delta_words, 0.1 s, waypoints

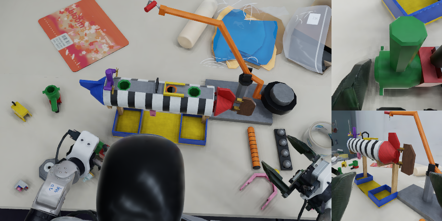R 238 702 302, -68 -21 70, 72 0 70, 81. L -175 880 394, 37 57 73, 85 9 -51, 69. Camera 893, 0 87 50, 100 0 0

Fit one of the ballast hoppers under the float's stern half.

R right 0 tipright 1 open 1 L right 1 tipaway 0 close 12
